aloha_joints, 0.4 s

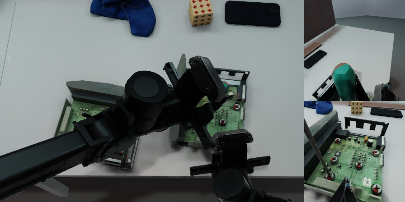R joints 59 68 9 26 46 25, 235 -141 56, 89 13 -44, 14 -99 -1, 0. L joints -55 88 65 8 10 7, 265 -116 257, 38 -88 -28, -92 -40 -1, 20. Camera 11 -2 847, 38 2 -93, 0 -100 -2
[-0.967, 1.539, 1.133, 0.141, 0.174, 0.128, 0.22, 1.022, 1.187, 0.157, 0.458, 0.800, 0.431, 0.00]

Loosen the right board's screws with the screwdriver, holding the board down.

[-1.123, 1.547, 1.127, 0.145, -0.301, -0.021, 0.00, 1.020, 1.186, 0.143, 0.428, 0.772, 0.431, 0.00]
